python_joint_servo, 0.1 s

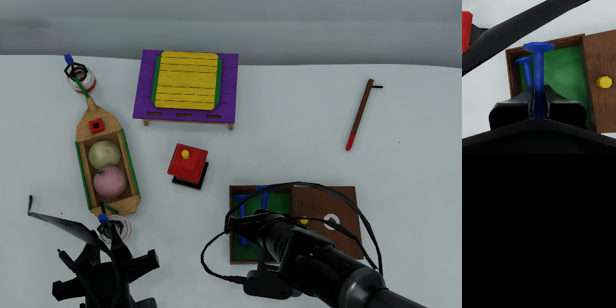R joints 42 110 -58 -33 20 -98, 308 -30 96, 40 17 -90, -7 -97 -22, 11. L joints -63 95 -21 84 62 24, 254 215 170, 82 31 -49, 37 -93 1, 25. Camera 163 18 791, 36 2 -93, 6 -100 0
right.servo_j([0.735, 1.919, -1.004, -0.576, 0.348, -1.704])
right.gripper.move(0.011)
left.servo_j([-1.106, 1.658, -0.373, 1.458, 1.077, 0.427])
left.gripper.move(0.025)

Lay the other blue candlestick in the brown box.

right.servo_j([0.726, 1.932, -1.021, -0.627, 0.464, -1.822])
right.gripper.move(0.000)
left.gripper.move(0.026)
